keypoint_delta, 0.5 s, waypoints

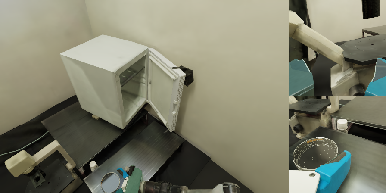R -177 862 298, -89 34 30, 32 1 95, 124. L -508 830 137, -70 -3 72, 71 15 69, 143. Camera 1041, -1 66 75, 100 1 0

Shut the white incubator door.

R549446529511495578511492487 L500500500
